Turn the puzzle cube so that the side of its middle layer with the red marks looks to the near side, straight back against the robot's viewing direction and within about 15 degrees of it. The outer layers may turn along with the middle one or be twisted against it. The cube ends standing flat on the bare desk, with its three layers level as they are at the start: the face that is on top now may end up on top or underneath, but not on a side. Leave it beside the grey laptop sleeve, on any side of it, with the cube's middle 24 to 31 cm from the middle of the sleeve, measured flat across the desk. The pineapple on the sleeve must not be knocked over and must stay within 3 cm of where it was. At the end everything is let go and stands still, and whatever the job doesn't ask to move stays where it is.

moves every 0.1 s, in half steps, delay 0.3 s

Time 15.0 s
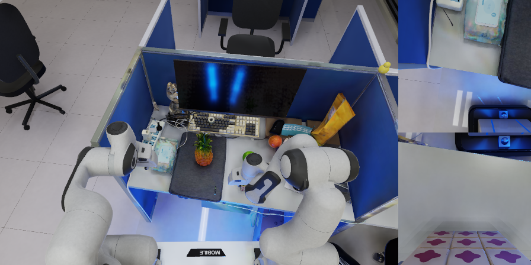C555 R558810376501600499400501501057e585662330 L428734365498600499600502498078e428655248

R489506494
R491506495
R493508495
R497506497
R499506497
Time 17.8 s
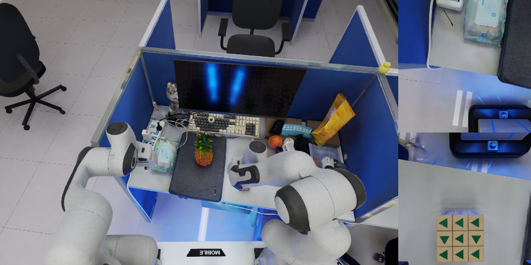C555 R555785378498600501400498501078e572650301 L428734365498600499600502498078e428655248

R510500484
R508498490
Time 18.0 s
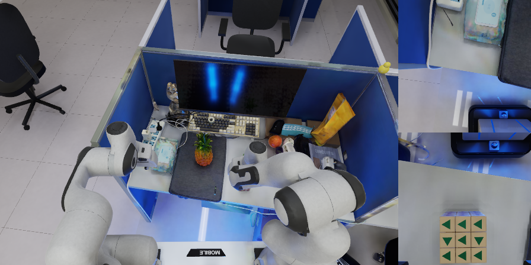C555 R555785377498600500400498502078e572650300 L428734365498600499600502498078e428655248

R506496494
R504494499
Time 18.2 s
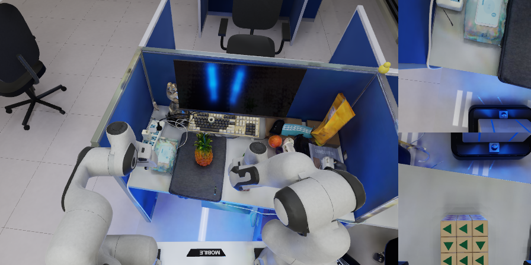C555 R556786376499600499400499502078e572650300 L428734365498600499600502498078e428655248

R502496501
hold
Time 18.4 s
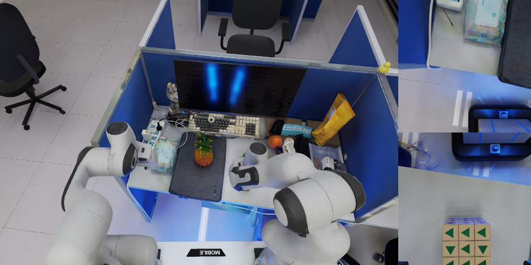C555 R556786375499600499400499502078e571650299 L428734365498600499600502498078e428655248

hold
hold
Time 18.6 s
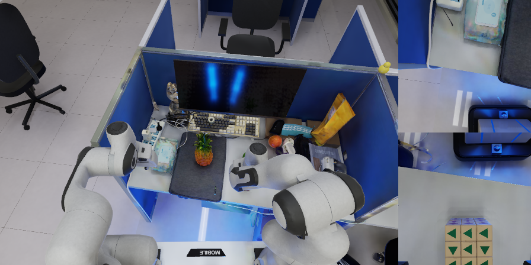C555 R557785375500600500400500502078e570650298 L428734365498600499600502498078e428655248

hold
hold
